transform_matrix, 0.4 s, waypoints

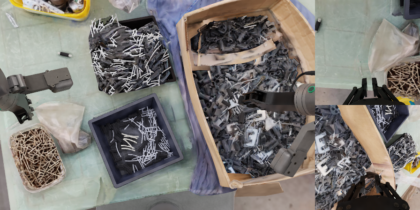R 311 -151 179, 10 57 -82, 14 81 58, 19. L 297 331 85, 1 -4 -100, -92 -40 0, 11. Camera 163 29 1059, 15 1 -99, 4 -100 0
right matrix: -0.984 0.145 0.104 0.311 0.178 0.805 0.566 -0.151 -0.002 0.575 -0.818 0.179; gripper: 0.019
left matrix: 0.395 -0.919 0.014 0.297 -0.918 -0.395 -0.036 0.331 0.039 0.001 -0.999 0.085; gripper: 0.011

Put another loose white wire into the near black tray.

right matrix: -0.984 0.144 0.105 0.311 0.178 0.805 0.566 -0.151 -0.003 0.575 -0.818 0.179; gripper: 0.020
left matrix: 0.463 -0.886 0.009 0.304 -0.886 -0.463 -0.019 0.357 0.021 0.001 -1.000 0.073; gripper: 0.010
